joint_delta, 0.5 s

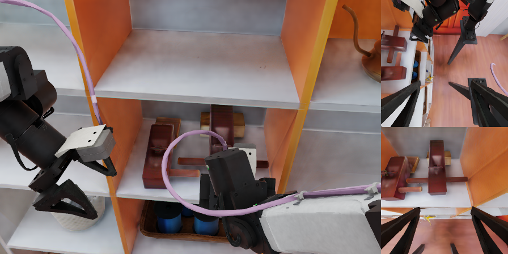R joints 34 76 25 11 29 21, 317 -104 107, 83 -2 -56, -2 -100 2, 89. L joints 5 79 68 -90 40 98, 191 126 218, -9 -66 -75, -100 3 9, 89. Camera -132 -48 617, 78 7 -62, 8 -100 0

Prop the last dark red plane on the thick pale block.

R500502500508498499501 L500500500500500500501
